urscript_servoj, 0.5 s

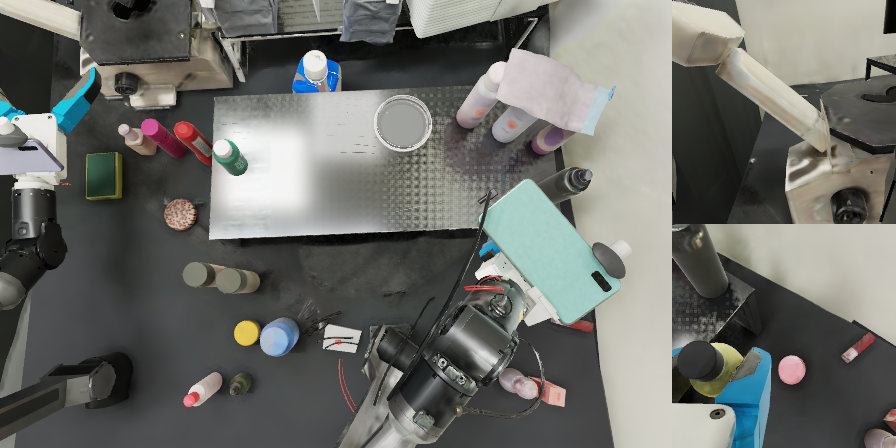R joints -41 44 -53 -12 64 156, 149 -477 195, 30 -54 -79, -87 -49 0, 45. L joints 1 88 -36 -2 -50 147, 538 275 207, 100 2 -1, 1 -99 -13, 157. Camera 120 -193 855, 15 0 -99, -10 -100 -1
servoj([-0.7069, 0.7763, -0.9264, -0.2071, 1.1109, 2.7207]) # right
rq_move(181) # right
servoj([0.0151, 1.5408, -0.6365, -0.0403, -0.8731, 2.5645]) # left
rq_move(0) # left

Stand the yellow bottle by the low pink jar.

servoj([-0.8359, 0.6647, -0.4252, -0.2349, 0.7764, 2.8007]) # right
rq_move(199) # right
